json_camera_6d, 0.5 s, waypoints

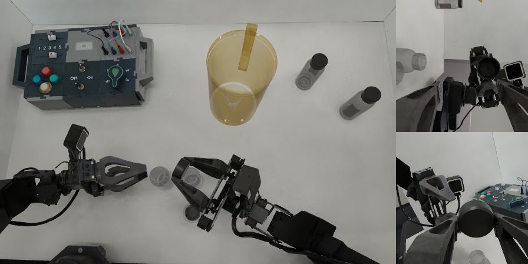R -29 76 579, -88 -45 15, 47 -76 46, 39. L -114 80 602, 98 -11 16, 13 -29 -95, 67. Camera 835, -4 -26 -96
{"right": {"position": [-0.029, 0.076, 0.579], "rotation": [0.096, -0.470, -0.877, 0.468, -0.756, 0.457], "gripper": 0.039}, "left": {"position": [-0.114, 0.080, 0.602], "rotation": [-0.155, -0.949, 0.274, 0.125, -0.294, -0.948], "gripper": 0.067}}

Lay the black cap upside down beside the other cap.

{"right": {"position": [-0.026, 0.078, 0.580], "rotation": [0.093, -0.470, -0.878, 0.473, -0.755, 0.455], "gripper": 0.028}, "left": {"position": [-0.073, 0.080, 0.577], "rotation": [-0.195, -0.876, 0.441, 0.093, -0.464, -0.881], "gripper": 0.067}}
